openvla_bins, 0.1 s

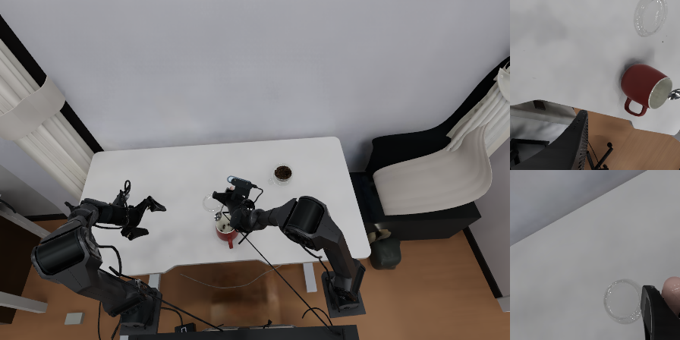R -93 78 1057, -27 -33 90, 88 29 37, 9. L -344 168 991, 53 22 82, 61 -77 -19, 99. Camera 1139, -2 -54 -84

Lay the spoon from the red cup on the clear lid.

125 126 137 116 122 135 0 128 128 128 128 128 128 255
